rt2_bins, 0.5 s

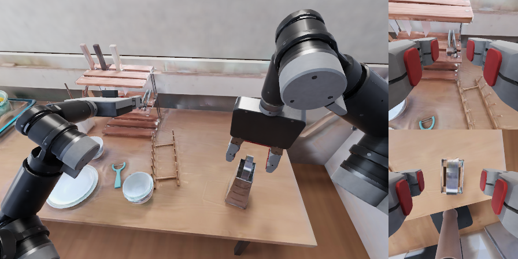R 426 -181 245, 18 -8 -98, -37 -93 1, 106. L 680 246 306, 86 -8 -51, -9 -100 0, 56. Base. Camera 78 -1 741, 71 0 -71, -1 -100 0

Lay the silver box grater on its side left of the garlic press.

0 127 130 106 128 129 130 0 128 128 128 128 128 128 111 128 128 128
